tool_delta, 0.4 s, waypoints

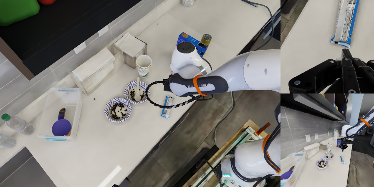R 168 939 494, -1 100 -3, -99 0 16, 0. Camera 1043, -1 89 45, 100 1 0

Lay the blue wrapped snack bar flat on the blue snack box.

R512502510500501502501
